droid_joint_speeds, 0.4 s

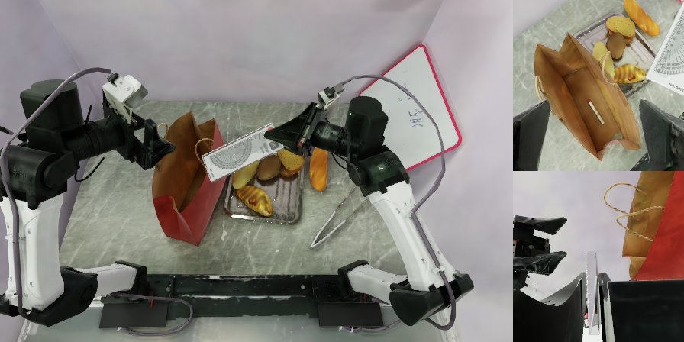R joints 21 68 82 -25 -39 66, 249 -64 432, 49 86 -15, 18 -26 -95, 9. L joints -14 73 119 -74 27 13, 229 181 455, 68 -62 -40, -68 -74 0, 86. Camera -166 -12 971, 51 -3 -86, -1 -100 3

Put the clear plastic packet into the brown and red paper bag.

[0.16, 0.06, 0.28, -0.32, 0.28, -0.50, 0.97, 0.43, -0.08, -0.13, 0.02, -0.04, -0.02, 0.00]
